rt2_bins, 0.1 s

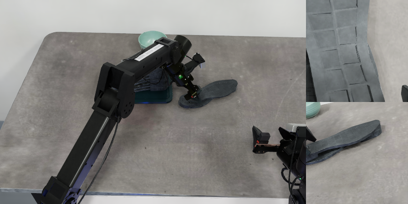R 235 -255 116, 93 26 -26, 19 -94 -29, 88. L 450 -68 42, 3 -52 -85, -95 -29 15, 74. Camera -318 63 822, 68 1 -73, 2 -100 0

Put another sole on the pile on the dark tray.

0 128 128 128 128 128 128 0 128 127 127 128 128 128 41
